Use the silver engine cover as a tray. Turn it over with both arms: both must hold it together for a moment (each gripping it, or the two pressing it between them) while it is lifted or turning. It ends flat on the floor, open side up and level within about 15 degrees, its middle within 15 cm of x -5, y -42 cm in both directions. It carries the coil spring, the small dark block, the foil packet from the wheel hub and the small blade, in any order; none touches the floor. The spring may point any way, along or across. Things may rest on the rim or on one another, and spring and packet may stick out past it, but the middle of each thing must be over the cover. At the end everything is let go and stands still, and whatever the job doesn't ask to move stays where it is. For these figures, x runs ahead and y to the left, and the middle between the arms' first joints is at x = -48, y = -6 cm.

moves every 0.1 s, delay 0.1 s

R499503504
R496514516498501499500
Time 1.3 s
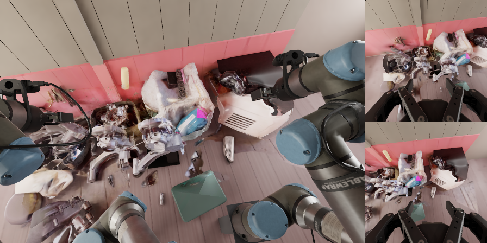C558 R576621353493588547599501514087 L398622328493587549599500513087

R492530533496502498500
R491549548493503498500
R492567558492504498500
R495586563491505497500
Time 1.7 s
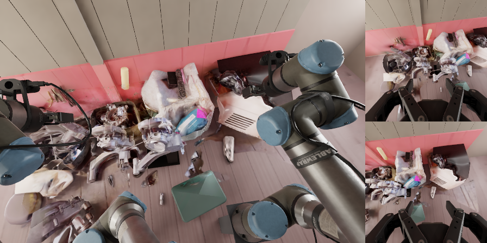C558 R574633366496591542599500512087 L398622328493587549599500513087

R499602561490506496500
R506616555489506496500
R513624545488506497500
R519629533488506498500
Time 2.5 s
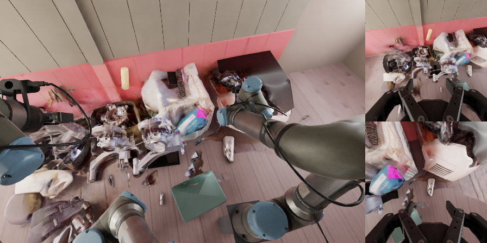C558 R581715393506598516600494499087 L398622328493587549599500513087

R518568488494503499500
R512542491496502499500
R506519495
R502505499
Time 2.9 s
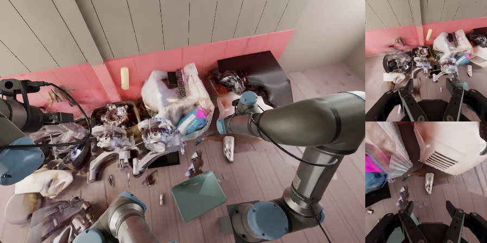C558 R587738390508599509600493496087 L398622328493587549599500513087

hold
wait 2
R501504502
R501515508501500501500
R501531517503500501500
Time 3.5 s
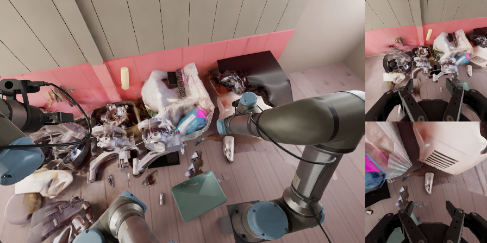C558 R587739390508599509600493495087 L398622328493587549599500513087

R501548523504501501500
R503563526505501501500
R505576525506501501500
R507587520507501502500
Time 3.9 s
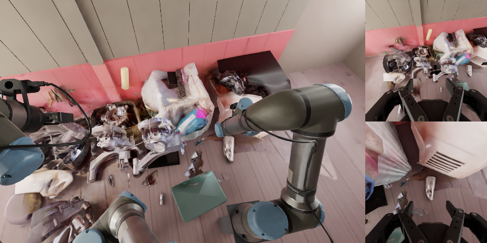C558 R588757398506599514600494494087 L398622328493587549599500513087

R509594512507501502500
R511597503507502502500
R513597492507501501500
R514592483507502501500
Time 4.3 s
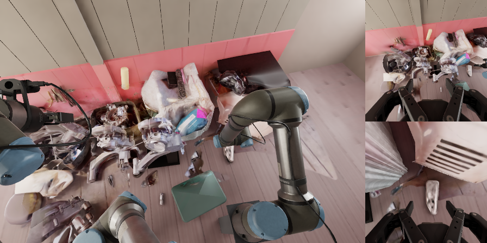C558 R591791402505597523600497492087 L398622328493587549599500513087

R514584475507501501500
R513572471506501501500
R511559471505501501500
R509544475504501501500
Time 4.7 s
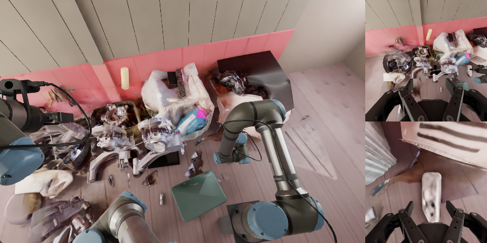C558 R596820393504595531600499490087 L398622328493587549599500513087

R505527483
R502511492
R500502499
hold
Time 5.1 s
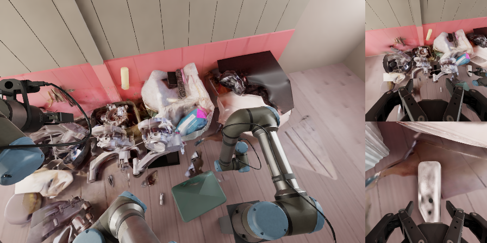C558 R598830388503594534599500489087 L398622328493587549599500513087

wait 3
R500504499
R501508498
R501508498
R501508498
R500508498
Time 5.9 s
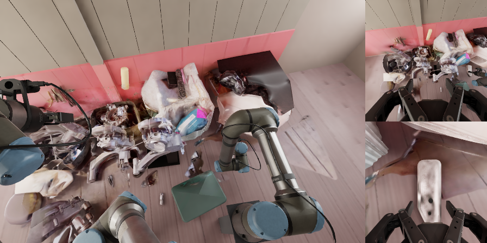C558 R598832387503594534599500490087 L398622328493587549599500513087

R500508498
R500507499
R500507500
R500508500
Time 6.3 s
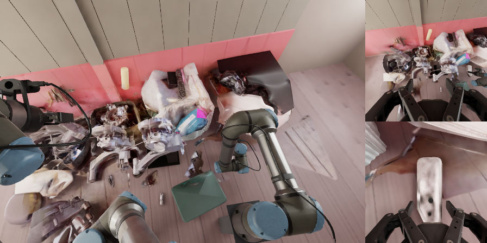C558 R598835387503594534599500490087 L398622328493587549599500513087

R500507500
R500507500
R500506500
R500506499
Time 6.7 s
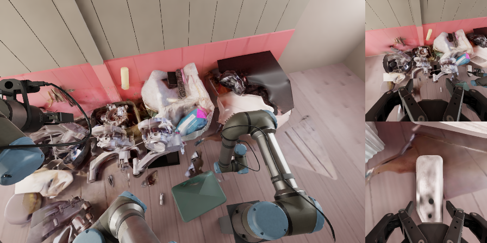C558 R598837387503594534599500490087 L398622328493587549599500513087

R500505499
R500505499
R500504500
R500504500
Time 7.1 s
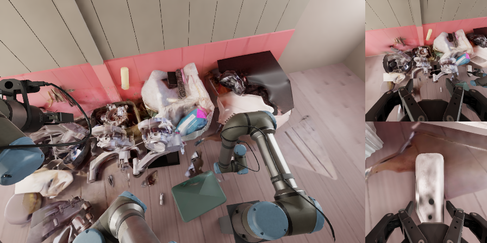C558 R598839387503594534599500490087 L398622328493587549599500513087

R500504500
R500503500
R500503499
R500502500
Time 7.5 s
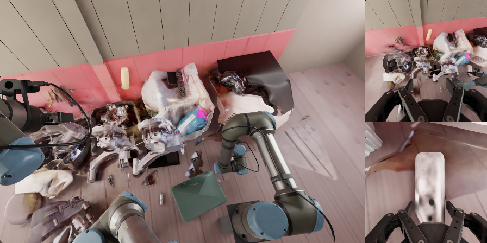C558 R598840387503594534599500490087 L398622328493587549599500513087

R500503499
R500503500
R500504499
R500503500
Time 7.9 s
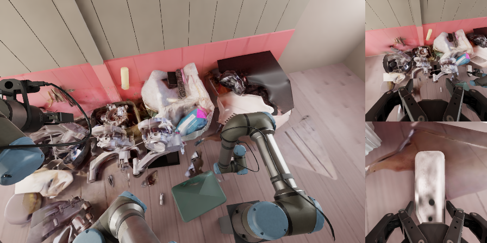C558 R598841387503594534599500490087 L398622328493587549599500513087

R500503499
R500503499
R500504499
R500503500
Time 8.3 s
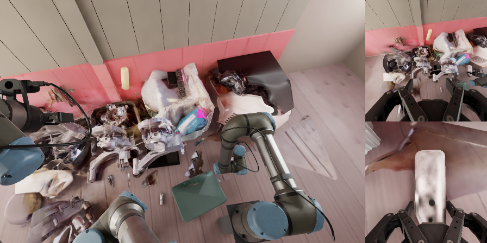C558 R598842387503594534599500490087 L398622328493587549599500513087

hold
hold
hold
hold
R500500499500500500460
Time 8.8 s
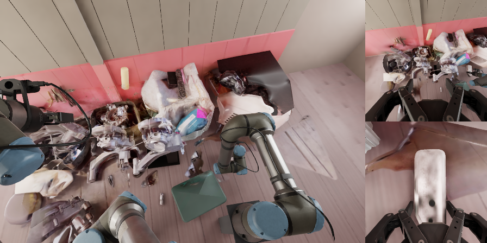C558 R598842387503594534599500490087 L398622328493587549599500513087

R500500499500500500460
R500500500500500500460
R500500500500500500460
R500500500500500500460
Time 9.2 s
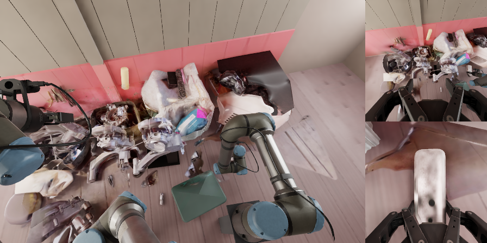C558 R598842387503594534599500490078 L398622328493587549599500513087

R500500500500500500460
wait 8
R500495499499499502490
R500490499498498504490
R499479498497496508490
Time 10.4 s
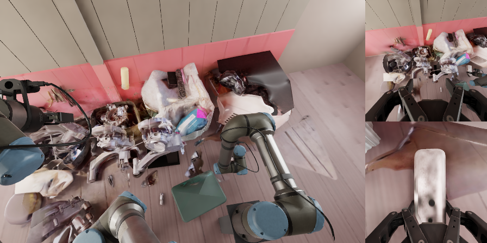C558 R598842386502594533600501490078 L398622328493587549599500513087

R498472500497495511490
R498463498496494515490
R498459498495493516490
R499455497495492518490
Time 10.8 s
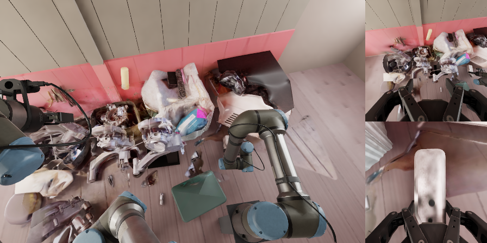C558 R598832385486595528599516496078 L398622328493587549599500513087

R498454496495492518490
R499453496495492519490
R498452495494492519490
R499452495494491519490
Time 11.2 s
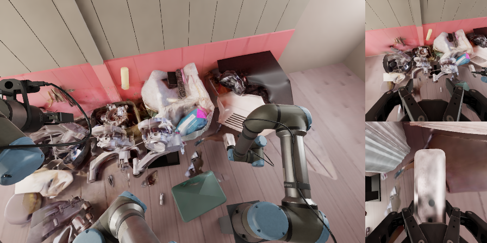C558 R597816382462591518592538504078 L398622328493587549599500513087

R498452494494491519490
R499453495495492519490
R499453496495492519490
R499453495495492518490
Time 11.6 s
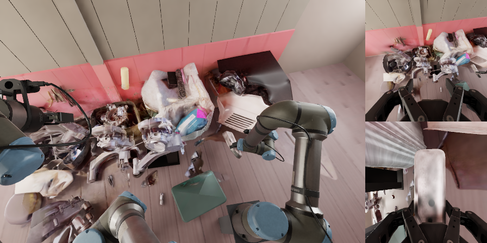C558 R596800379440579505580560509078 L398622328493587549599500513087

R499452495495491518490
R500452494494492519490
R500452494494492519490
R500452494494492519490
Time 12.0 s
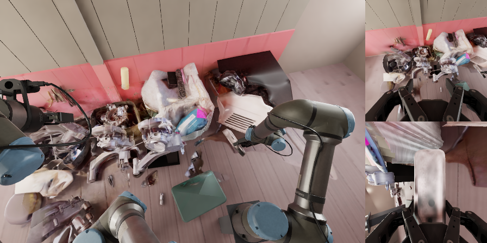C558 R596784376423563492562578511078 L398622328493587549599500513087

R499452494495492518490
R500451494495492519490
R500451494495492519490
R500452494495492519490
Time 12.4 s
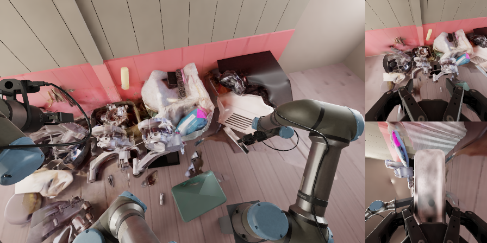C558 R595767373411542479541591509078 L398622328493587549599500513087

R500453493494492518490
R500455492494492518490
R500456492494492518490
R500456492494492519490
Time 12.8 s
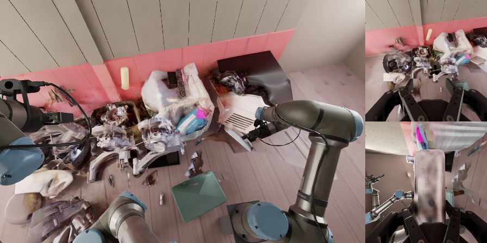C558 R595750371407518468517598505078 L398622328493587549599500513087

R499455492494491519490
R498460494495492516490
R498467495496493513490
R498482498498497507490
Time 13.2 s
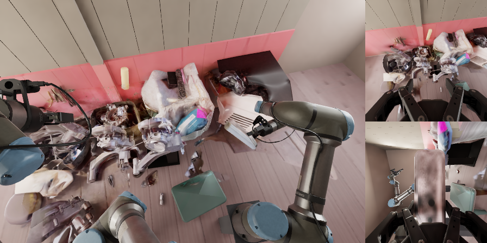C558 R596734368409495458495600498078 L398622328493587549599500513087

R498492500499498504490
hold
hold
hold
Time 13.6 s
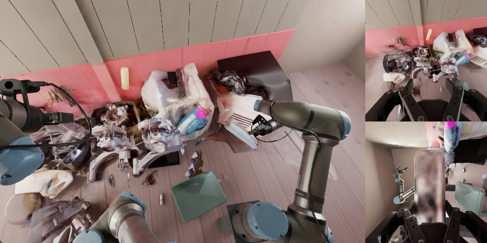C558 R595731367410490457490599497078 L398622328493587549599500513087

hold
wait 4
L500502502
L499507506499500499500
L499516513497499499500
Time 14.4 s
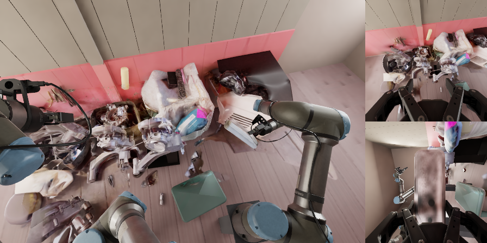C558 R595731367411490456490599497078 L398622328493587549599500513087

L500526521496499498500
L504535529495498498500
L508544536494498497500
L516554541493497498500
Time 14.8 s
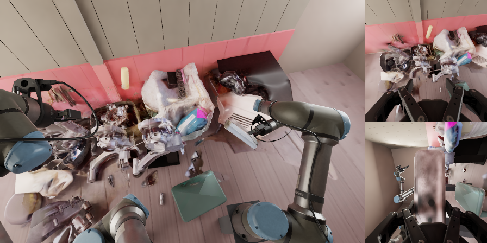C558 R595731367411490456490599497078 L398631336494590544599499515087

L524563545493497499500
L536570546493496500500
L547577545493496501500
L559583540494496503500
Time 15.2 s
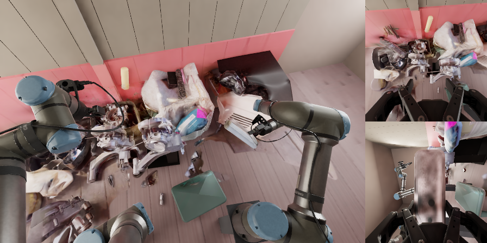C558 R595731367411490456490599497078 L408654352494593536598499519087

L570587532495496504500
L579590521497496505500
L586591509499496506500
L589590495501496507500
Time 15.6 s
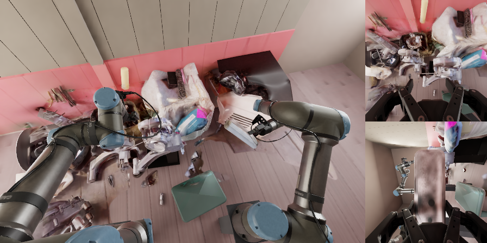C558 R595731367411490456490599497078 L433686363487594530597506524087

L589586482503496507500
L585582469505497506500
L578576459507497506500
L569568451508498505500
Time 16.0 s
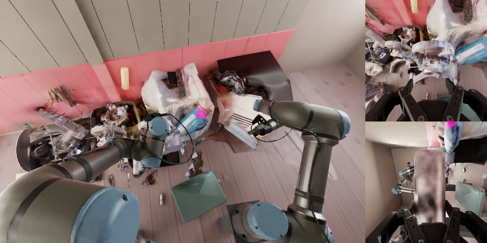C558 R595731367411490456490599497078 L465716356478591534595512529087

L560560445509498505500
L549552443509499503500
L539544444509499502500
L529536449509500501500
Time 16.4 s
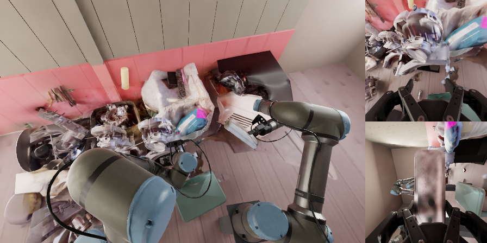C558 R595731367411490456490599497078 L486737337472586543594514532087

L522529455508500501500
L515522463507500500500
L510515472505500500500
L505509482504501500500
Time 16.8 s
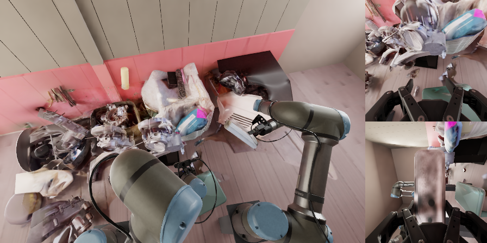C558 R595731367411490456490599497078 L494747322472581552593511534087

L502504492
L500502498
hold
hold
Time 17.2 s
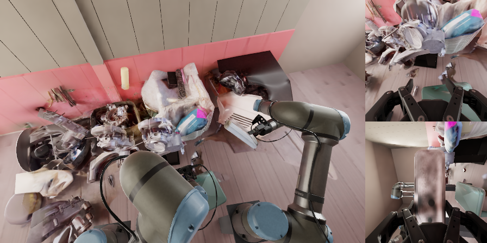C558 R595731367411490456490599497078 L495749319472579554594510533087

hold
L505501504500499498500
L518502514503498494500
L537504529507497488500
L556505544511497482500
L571505556514496477500
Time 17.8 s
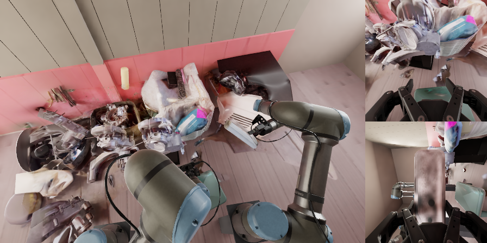C558 R595731367411490456490599497078 L504750325478579558593499536087

L583504563517496472500
L590503566518495468500
L593500565519497464500
L591496561519497461500
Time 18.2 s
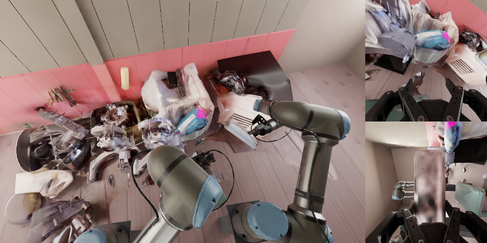C558 R595731367411490456490599497078 L534751348502568573584459536087

L585493553520499460500
L578491543519500460500
L567490532518502461500
L555489520517504463500
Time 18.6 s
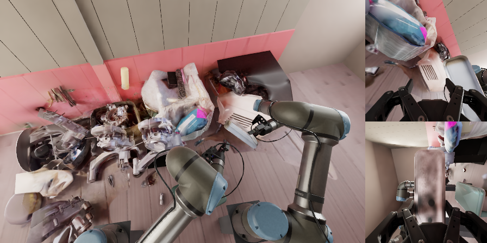C558 R595731367411490456490599497078 L564748368529540587551417521087

L543489509516505465500
L532490501515506469500
L522492495513506473500
L514494492511505478500
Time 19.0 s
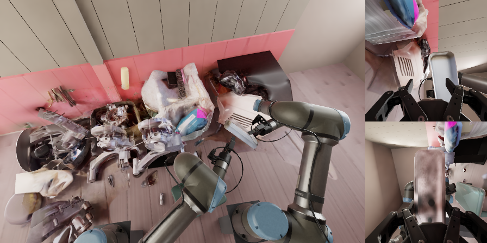C558 R595731367411490456490599497078 L579743371544505589511401500087

L508497491508504483500
L504498493505503490500
L501500496502502496500
hold
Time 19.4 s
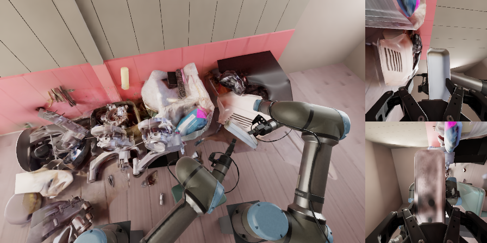C558 R595731367411490456490599497078 L582742369548488587492401490087

hold
hold
hold
L502500503500500500460
L504500507499500500460
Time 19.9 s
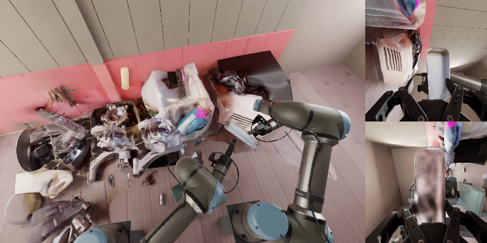C558 R595731367411490456490599497078 L582742369548487587491401490086

L505499510499500499460
L505498510499500499460
L505497510500500499470
L504499508500500500482
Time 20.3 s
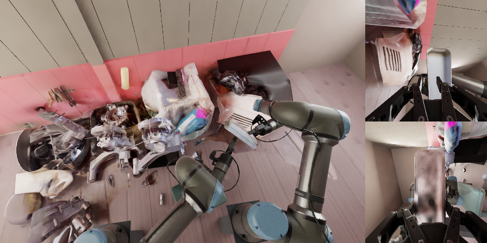C558 R595731367411490456490599497078 L584741372548488587491401491037

L504499508
L504499507
L504499508
L504499507
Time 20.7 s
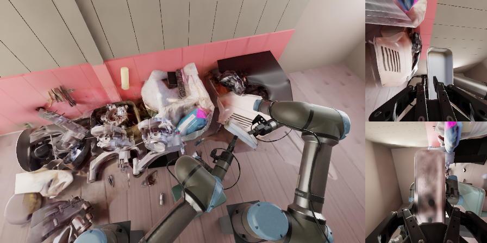C558 R595731367411490456490599497078 L585741374548488587490401491026

L504499507
L504499506
L503499506
L502499505
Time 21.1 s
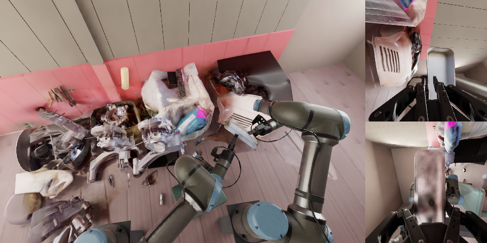C558 R595731367411490456490599497078 L586741377548488587491401491026

L502499505
L502500504
L503500504
L502500503
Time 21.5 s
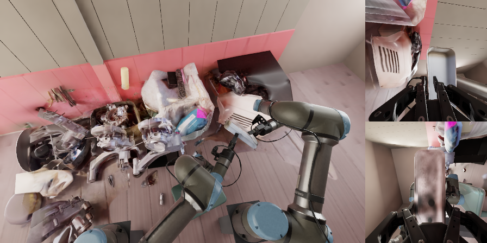C558 R595731367411490456490599497078 L587740378548488587491401491026

L502500503
L501500503
L502499503
L502499503
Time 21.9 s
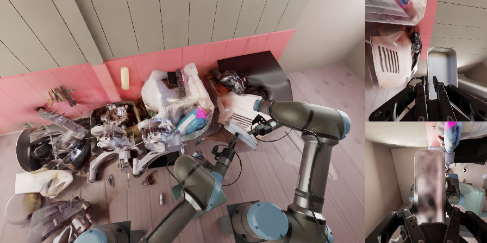C558 R595731367411490456490599497078 L588740379548488587491401491026

L502499503
L501500503
L501500503
L502500502
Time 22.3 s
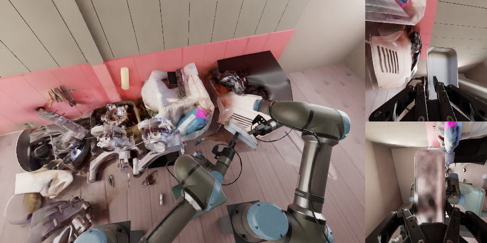C558 R595731367411490456490599497078 L588740380548488587491401491026

L502500502
L502500502
L501500502
hold
